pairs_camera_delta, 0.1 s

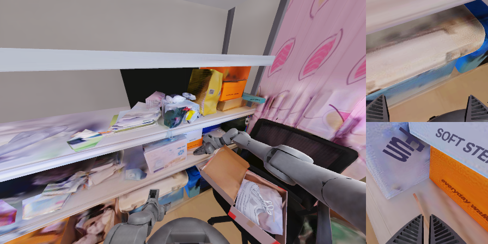R 97 253 833, -72 49 49, 23 -50 84, 9. L -140 496 618, 1 47 88, 100 1 -1, 119. Base. Camera 891, 0 -87 -50

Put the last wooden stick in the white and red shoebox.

R: position x=+6 y=+9 z=+3 rotation rx=-0.5 ry=+0.8 rz=-0.5 grip=-9 | L: position x=+0 y=+0 z=+0 | base forward=+0 left=+0 turn_left=+0.0
